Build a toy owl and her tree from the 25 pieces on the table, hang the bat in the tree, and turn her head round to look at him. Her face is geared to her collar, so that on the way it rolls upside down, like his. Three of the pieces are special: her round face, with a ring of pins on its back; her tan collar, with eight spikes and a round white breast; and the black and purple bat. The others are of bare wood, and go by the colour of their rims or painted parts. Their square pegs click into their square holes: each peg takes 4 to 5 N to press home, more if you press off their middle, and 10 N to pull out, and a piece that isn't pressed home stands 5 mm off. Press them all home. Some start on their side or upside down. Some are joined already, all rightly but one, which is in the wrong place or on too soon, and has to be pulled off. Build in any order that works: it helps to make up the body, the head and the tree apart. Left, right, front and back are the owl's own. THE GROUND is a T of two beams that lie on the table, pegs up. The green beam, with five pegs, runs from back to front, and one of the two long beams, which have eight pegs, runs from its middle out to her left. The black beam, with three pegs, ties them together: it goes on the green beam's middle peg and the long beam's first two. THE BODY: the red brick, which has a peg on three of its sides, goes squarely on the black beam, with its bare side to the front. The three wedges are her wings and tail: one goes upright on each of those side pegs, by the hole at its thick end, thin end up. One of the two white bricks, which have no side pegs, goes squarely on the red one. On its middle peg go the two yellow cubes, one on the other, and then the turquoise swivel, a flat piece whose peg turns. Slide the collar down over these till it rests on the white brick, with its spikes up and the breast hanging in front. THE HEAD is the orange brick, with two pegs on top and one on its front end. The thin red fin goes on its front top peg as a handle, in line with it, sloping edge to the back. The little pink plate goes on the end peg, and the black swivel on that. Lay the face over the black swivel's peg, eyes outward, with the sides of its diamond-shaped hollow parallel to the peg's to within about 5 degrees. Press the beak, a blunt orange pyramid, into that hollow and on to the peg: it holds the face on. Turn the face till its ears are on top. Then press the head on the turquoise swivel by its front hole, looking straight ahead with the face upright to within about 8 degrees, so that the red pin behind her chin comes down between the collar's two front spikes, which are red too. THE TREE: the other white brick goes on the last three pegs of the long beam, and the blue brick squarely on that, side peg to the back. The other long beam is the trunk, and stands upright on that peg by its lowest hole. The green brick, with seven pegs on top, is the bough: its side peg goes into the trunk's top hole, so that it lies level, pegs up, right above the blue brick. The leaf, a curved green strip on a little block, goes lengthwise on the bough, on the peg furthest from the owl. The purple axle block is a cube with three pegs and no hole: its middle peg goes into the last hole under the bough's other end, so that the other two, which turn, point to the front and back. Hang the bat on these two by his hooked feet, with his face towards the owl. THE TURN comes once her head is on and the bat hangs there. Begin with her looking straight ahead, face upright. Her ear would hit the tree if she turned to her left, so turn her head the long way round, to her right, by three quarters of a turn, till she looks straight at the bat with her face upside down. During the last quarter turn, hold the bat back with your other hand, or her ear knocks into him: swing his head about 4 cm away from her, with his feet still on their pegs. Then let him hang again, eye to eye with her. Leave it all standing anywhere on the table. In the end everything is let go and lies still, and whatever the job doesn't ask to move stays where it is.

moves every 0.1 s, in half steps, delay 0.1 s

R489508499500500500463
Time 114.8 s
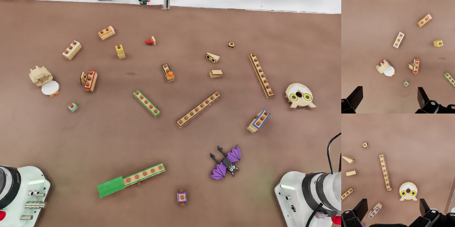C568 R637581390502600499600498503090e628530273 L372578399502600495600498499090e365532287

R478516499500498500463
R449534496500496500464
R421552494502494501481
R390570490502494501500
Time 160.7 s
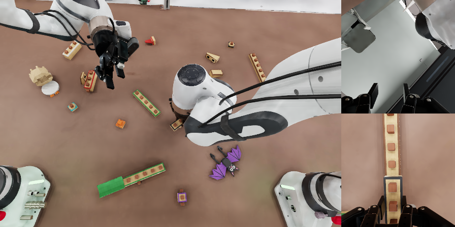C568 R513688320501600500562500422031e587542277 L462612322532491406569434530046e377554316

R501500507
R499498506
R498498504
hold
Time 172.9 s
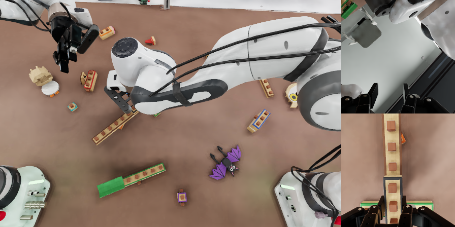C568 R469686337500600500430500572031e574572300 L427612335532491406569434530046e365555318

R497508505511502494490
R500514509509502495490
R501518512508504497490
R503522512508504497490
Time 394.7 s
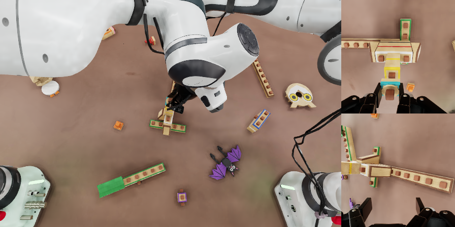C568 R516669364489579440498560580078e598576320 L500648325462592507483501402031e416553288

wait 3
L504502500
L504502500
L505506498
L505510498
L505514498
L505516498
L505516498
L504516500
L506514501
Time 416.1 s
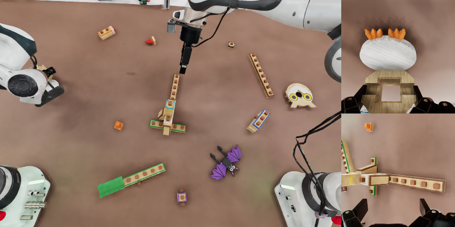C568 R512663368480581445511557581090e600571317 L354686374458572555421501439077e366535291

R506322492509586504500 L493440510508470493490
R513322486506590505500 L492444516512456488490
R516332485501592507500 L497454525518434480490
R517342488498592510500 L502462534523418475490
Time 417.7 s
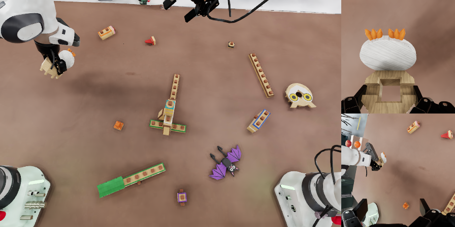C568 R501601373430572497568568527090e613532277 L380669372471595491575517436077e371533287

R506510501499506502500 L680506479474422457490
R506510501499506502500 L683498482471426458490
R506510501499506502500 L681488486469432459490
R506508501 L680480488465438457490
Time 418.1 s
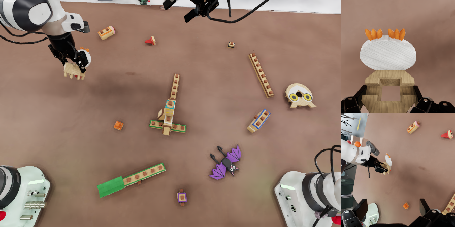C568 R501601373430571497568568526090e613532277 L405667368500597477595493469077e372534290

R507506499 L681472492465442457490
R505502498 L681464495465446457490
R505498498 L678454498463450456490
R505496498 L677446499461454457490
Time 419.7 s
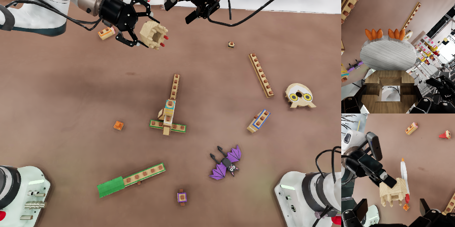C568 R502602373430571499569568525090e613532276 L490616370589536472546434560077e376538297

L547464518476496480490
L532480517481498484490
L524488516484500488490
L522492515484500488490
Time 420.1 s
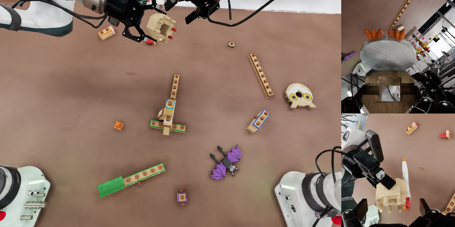C568 R502602373430571499569568525090e613532276 L494611371592529473540434564077e376539298

L523492513484500488490
L524492511485500489490
L520498509486500491490
L514504509490500493490
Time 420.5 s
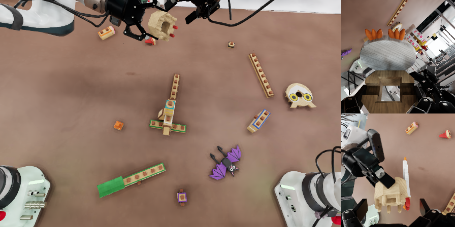C568 R502602373430571499569568525090e613532276 L496609372593525472538436567077e376540299

L506506505493500497490
L501504503
hold
L498498495
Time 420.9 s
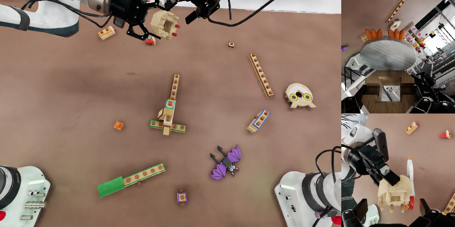C568 R502602373430571499569568525090e613532276 L497610373593521471536437569077e376542303

L499498493
L498498495
L496500494
L495500496
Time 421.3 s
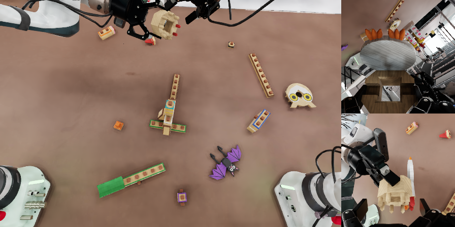C568 R502602373430571499569568525090e613532276 L498610373593521471536437569077e376542303

L495500496
L495500496
L495502496
L495504496
L495506496
L496506498
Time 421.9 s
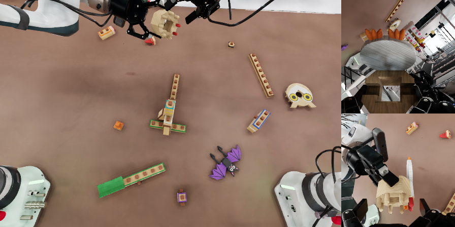C568 R502602373430571499569568525090e613532276 L498609373593522471536437569077e376542302

L496506500
L496504503
L498502504
hold
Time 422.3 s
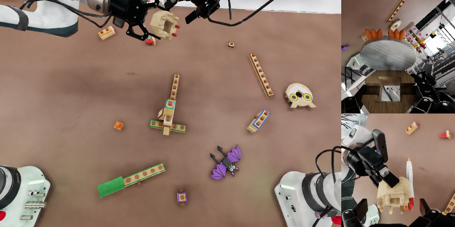C568 R502602373430571499569568525090e613532276 L497609372593522471536438569077e376542302

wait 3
R491512500
R481522498499498502500
R470532499
R461540499
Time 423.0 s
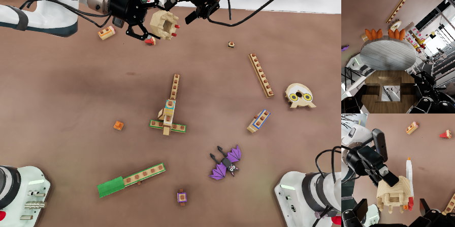C568 R501603373430571498568568525090e613532277 L497610373593522471536438569077e376541302

R455542501
R454538505
R457532506
R463526507
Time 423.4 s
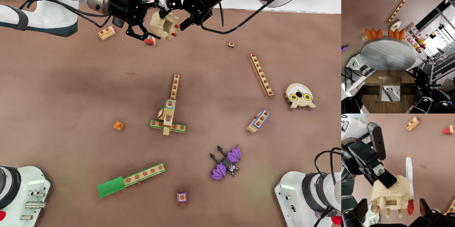C568 R497608372429571496568569525090e612534280 L497610373593522471536438569077e376541302

R472518509
R478512509
R482508509
R485506508
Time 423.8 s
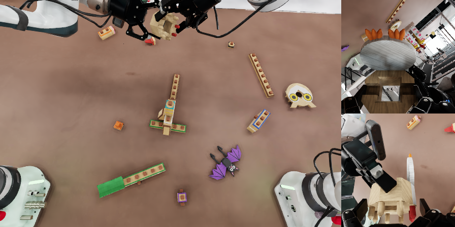C568 R494610372429570496567570524090e611535282 L497610372593522471536438569077e376541302

R488506507505502498500
R488506507505502498500
R489508504
R494506504
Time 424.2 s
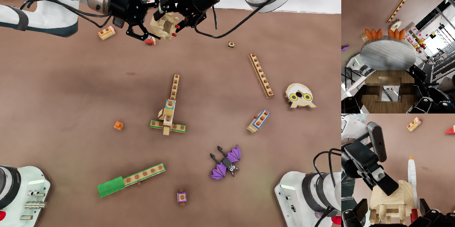C568 R493610372429570497567570525090e611535282 L497610372593522471536438569077e376541302

R498504504
R501502503
hold
hold
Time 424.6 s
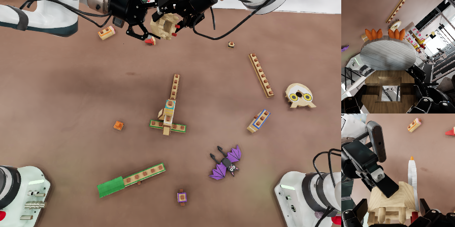C568 R492611373429571498568569526090e610535283 L497609373593522471536437569077e376541302

R503498499498502499460
R503498499498502499460
R503498499500500500460
R501498498499500502460
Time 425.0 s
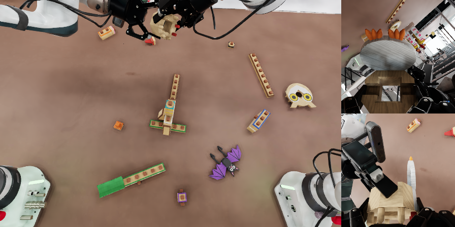C568 R493611373429571498568568526077e610535283 L497609373593523471536437569077e376541302

R499498497499500502460
R499498497499500502460
hold
hold
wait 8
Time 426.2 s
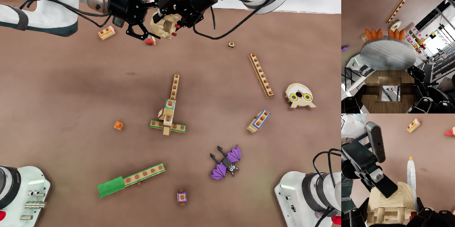C568 R493611373429571498568568526077e610535283 L497609373593523471536438569077e376541302

hold
hold
hold
hold
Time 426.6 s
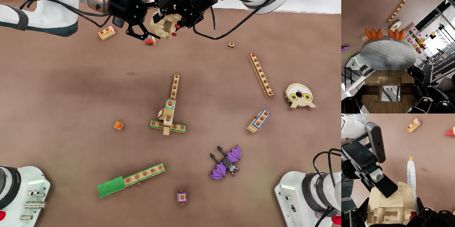C568 R493611373429570498568569526077e610535283 L497609373593523471536438570077e376541302

hold
hold
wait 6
L501502498503500499514
L501502498503500499513
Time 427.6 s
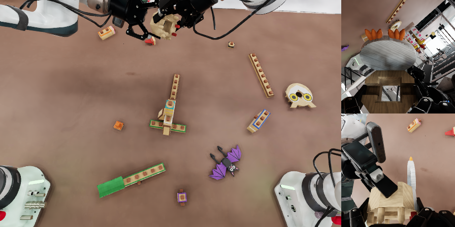C568 R493611373429570498568569526077e610535283 L497609373593523471536438570077e376541302

L501502498503500499513
L500502500500500500508
R510502507 L496502503
R515504511 L496502505
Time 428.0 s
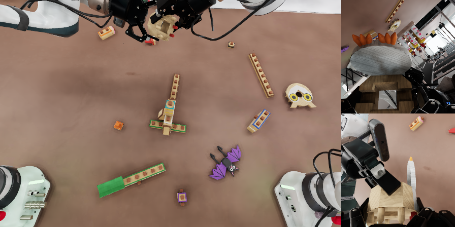C568 R491611372428569497566570525077e610535283 L498609372593522471537436567090e376541302

R515504511 L496502505
R514504509 L496502505
R509504504 L496502505
R506504501 L496502505
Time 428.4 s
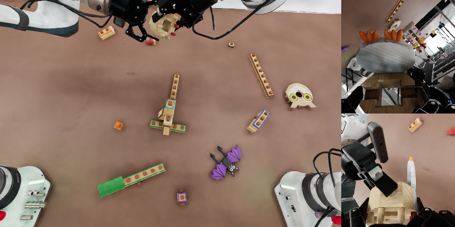C568 R492611373428569498567570525077e611535283 L498609372593522471537436568090e376541302

R504504497 L496502503
R502504496 L495500502
R502504496 L490500502
R502504496 L480496504
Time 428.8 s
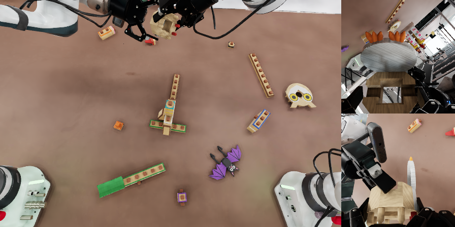C568 R493611373429570498567569526077e611535283 L497609373593522472536437569090e376542302

R499502497 L471492506
R501502498 L455488507
L443484508
L433482506
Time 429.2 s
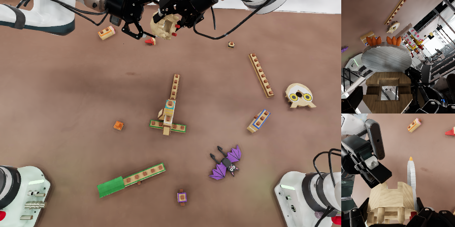C568 R493611373429570498568569526077e611535283 L494609376594522473535437570090e374541302

L429480504
R499490497495500497490 L436480499502504505500
R500480496491500496490 L444482496502504505500
R503466475476502486490 L459484489501504507500
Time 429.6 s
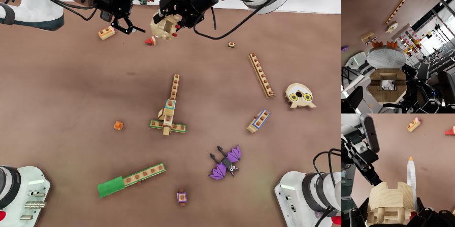C568 R493611372430571497568568526077e611535283 L485607380594520473533437570090e372541302

R504452460465502481490 L470488484500504504500
R507452424449504472490 L478492481500506504500
R510456399439506465490 L483494479502506505500
R515472374433508455490 L486494478502506505500
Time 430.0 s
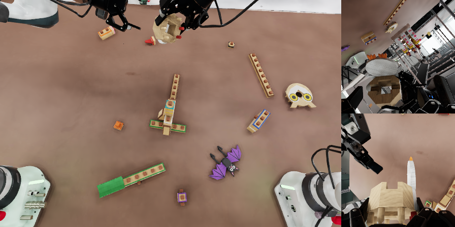C568 R496607363439577483576563514077e611535282 L482606381594520473533438571090e371541302

R516484362431508450490 L488494479502504505500
R517494360433508444490 L487494481502504505500
R516502362436508443490 L487494481502504505500
R508526384444506445490 L489496481502504505500
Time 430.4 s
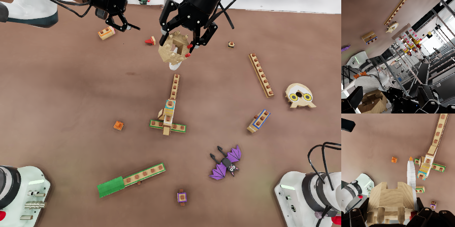C568 R502604339460581457591541493077e609535281 L482606380594520472534438570090e371541301

R501548408451506450490 L492498485
R493588444461504460490 L495500491
R487616472468504469490 L498502495
R483642494475504477490
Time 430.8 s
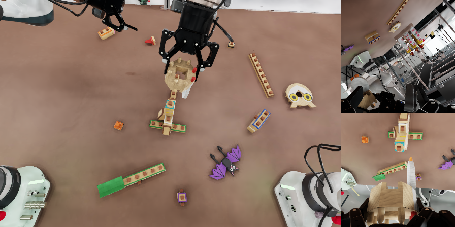C568 R505610323480577440598514485077e605538285 L480605378593523471536438569090e371539299

R482654505480502482490 L504504502
R475648510486502487490 L503502504
R468638511489504490490 L505500504
R462608511494504495490 L505500504
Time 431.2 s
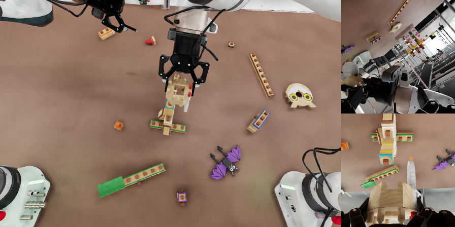C568 R506632321488573433599502485077e600545294 L480605377593523471537438569090e371539299

R462582511 L505500504
R464552512 L503500504
R465532514 L502500505
R469518514 L502500505
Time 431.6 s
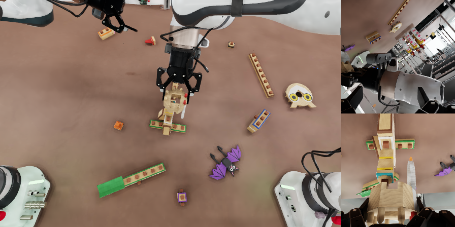C568 R504644321490572431599499484077e597550299 L480606377593523471537438569090e371539299

R469514514 L502500505
R472512513 L502500505
R473514511 L502500505
R474514512 L502500505
R474514512 L503500504
R474514512 L503500504
R473514511 L503500504
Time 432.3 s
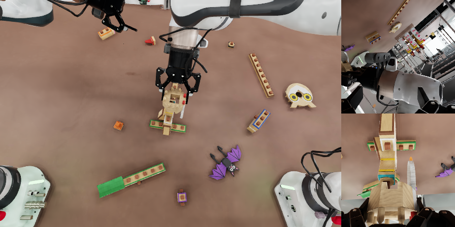C568 R504645322490572431599499484077e596550299 L480605378593523471537438569090e371539299

R476512509
R482508505
R490502502
R496498500
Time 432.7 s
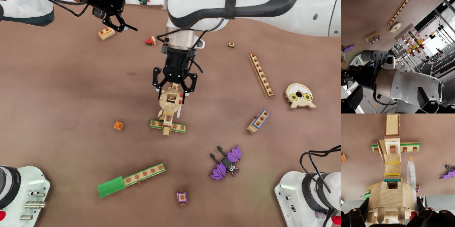C568 R501647323489572431599500483077e595553301 L480605378593523471536438569090e371539300

R501494498
R504494497
R504494497
R505496498
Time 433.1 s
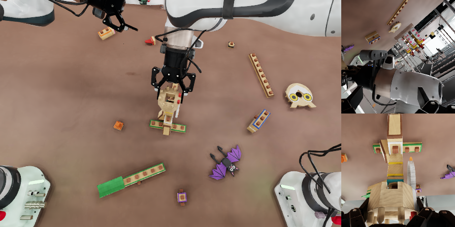C568 R500647323488572431599500483077e595553301 L480605378593522471536438569090e371539300

R507496499
R507496499
R507498499
R506498496
R506498496
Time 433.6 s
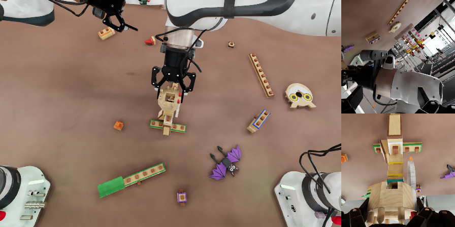C568 R500646324488572431598500483077e595553301 L480605378593522471536438569090e371539300

R504498495
R504498495
R504498495
R506500496
R506500496
R504500497
hold
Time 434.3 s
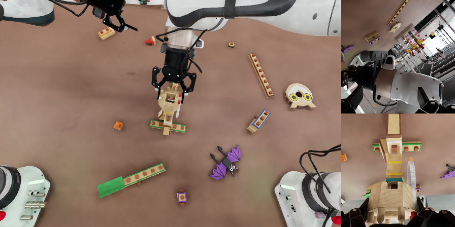C568 R500646323488572431599500483077e595553301 L480605378593522471536438569090e371539300

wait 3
R499506502
R499510502
R499516502
R498520504
R496524505
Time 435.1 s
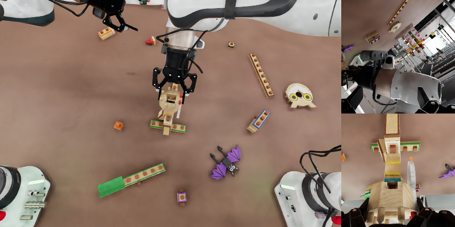C568 R501647322489572431599499483077e595553301 L481605378593522471536438569090e371539300

R495528506
R492526507
R489526508
R489522508
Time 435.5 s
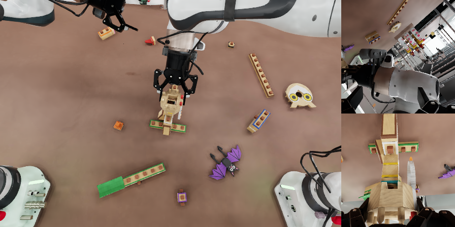C568 R502648322489571431599498483077e595553301 L481605378593522471536438569090e371539300

R489520510
R489518510
R487516509
R487516509
R487516509
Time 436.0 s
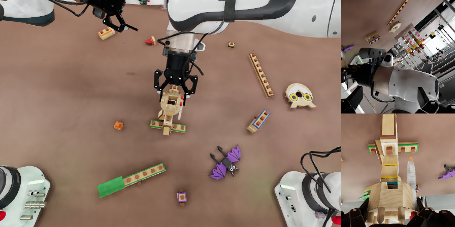C568 R502649322489572431598498483077e595553301 L481605378593522471536438569090e371539300

R489516508
R490512506
R491508505
R491508505
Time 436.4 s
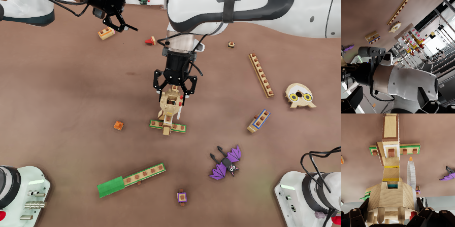C568 R501650323488572431599499483077e595553301 L481605378593522471536438569090e371539300

R494508504
R496508505
R498506504
R501506503
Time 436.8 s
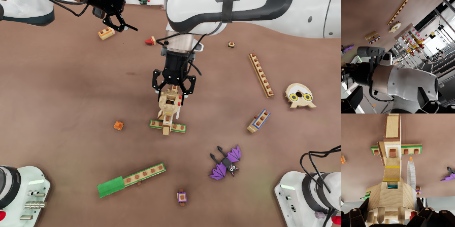C568 R500650323488572431599500483077e595554302 L481605378593523471536438569090e371539300

R501506503
R501506503
R501506503
R500506504
R500506504
R500506504
R501506503
R501506503
R501506503
R501506503
R501506503
R501506503
R501508503
R500510504
R500510504
R502512505
R503516504
R503518504
R503522504
R503526504
R505530504
R505534504
R505534504
R505534504
R505534504
R505534504
R505534504
R505534504
R506534505
R506534505
R503516504496502498490
R500498500495500497490
R500490500495500497490
R500482500
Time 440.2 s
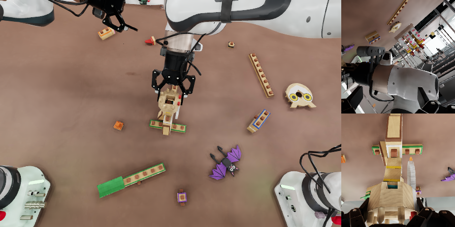C568 R500650323488571431599501484077e594554302 L480605378593523471536438569090e371539299

R503476504
R504468506
R505470504
R506472501
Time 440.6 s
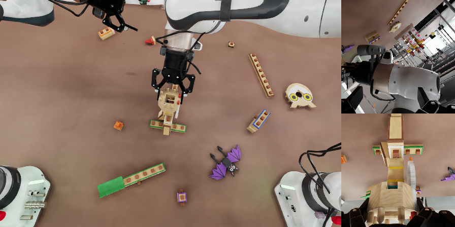C568 R500649324488571430599501484077e594555303 L480605378593523471536438569090e371539299

R506478496
R508484493
R508490493
R508494493
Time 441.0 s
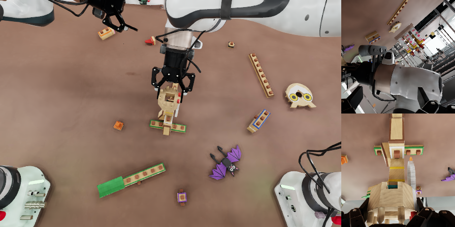C568 R500649325488571431599501484077e594555303 L480605378593523471536438569090e371539299

R507498494
R505500494
R505500494
R505502494
R505502494
R505502494
R505502494
R505502494
R505502494
R505502494
R505502494
R505502494
R505502494
R505502494
R505502494
R505502494
R505502494
R505502494
R505502494
R505502494
R508502493
R511502492
R511502492
R511502492
R511502492
R511502492
R511502492
R511502492
R511502492
R511502492
R511502492
R511502490
R511502490
R511502490
R511502490
R511502490
R511502490
R511502490
R511502490
R511502490
R511502490
R511502490
R511502490
R511502490
R511502490
R511502490
R511502490
R511502490
R511502490
R511502490
R512504488
R512504488
R512504488
R512506488
R512510488
R512514488
R514518489
R514520489
R516524490
R516528490
R516528490
R516528490
R516528490
R516528490
R516528490
R516528490
R516528490
R516528490
R509512495495500497490
R500496500495500497490
R500488500495500497490
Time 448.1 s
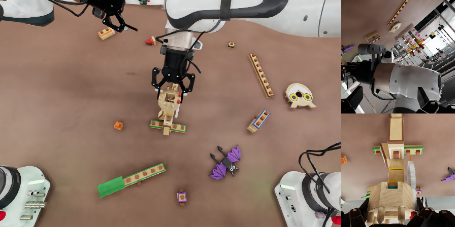C568 R500650325488570430599501484077e594556303 L480605378593523471537438569090e371539299

R497482501
R504476497
R510470494
R510470494
